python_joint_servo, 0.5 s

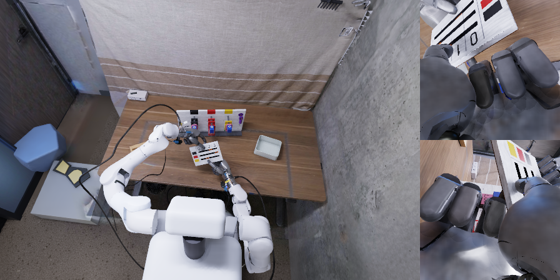R joints -79 -10 -9 -106 19 7 18, 451 -9 182, 24 90 37, -84 0 54, 8, tips -19 -154 230, -15 -166 229, -4 -138 138, 19 -142 130, 32 -145 124. L joints 13 49 42 -121 -5 48 -50, 497 18 253, -45 -55 -70, 84 -1 -54, 26, tips -48 149 228, -46 183 229, -18 138 131, 4 142 127, 23 144 123. Camera -184 -41 1394, 54 2 -84, 7 -100 2
right.servo_j([-1.378, -0.177, -0.166, -1.856, 0.337, 0.130, 0.317])
right.gripper.move(0.008)
right.move_thumb(-0.019, -0.154, 0.230)
right.move_index(-0.015, -0.166, 0.229)
right.move_middle(-0.004, -0.138, 0.138)
right.move_ring(0.019, -0.142, 0.130)
right.move_little(0.032, -0.145, 0.124)
left.servo_j([0.229, 0.863, 0.737, -2.105, -0.086, 0.831, -0.878])
left.gripper.move(0.026)
left.move_thumb(-0.048, 0.149, 0.228)
left.move_index(-0.046, 0.183, 0.229)
left.move_middle(-0.018, 0.138, 0.131)
left.move_ring(0.004, 0.142, 0.127)
left.move_little(0.023, 0.144, 0.123)

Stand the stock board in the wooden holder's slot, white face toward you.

right.servo_j([-1.378, -0.177, -0.166, -1.856, 0.336, 0.130, 0.316])
right.gripper.move(0.000)
left.servo_j([0.234, 0.857, 0.743, -2.105, -0.086, 0.837, -0.876])
left.gripper.move(0.000)
left.move_thumb(-0.043, 0.157, 0.224)
left.move_index(-0.042, 0.172, 0.225)
left.move_little(0.023, 0.145, 0.123)
